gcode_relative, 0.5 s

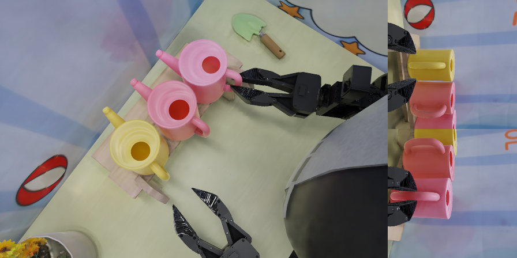R 267 -73 203, 89 44 -9, 44 -90 0, 15. L 196 182 209, 98 -16 -9, -16 -99 0, 44. Camera 210 140 764, 11 -14 -98, -77 -64 0

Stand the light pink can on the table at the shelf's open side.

T1 G91 G1 X0.5 Y0.2 Z16.4 A0.0 B0.0 C0.0 S0.0
T2 G91 G1 X0.0 Y0.0 Z0.0 A0.0 B0.0 C0.0 S43.6
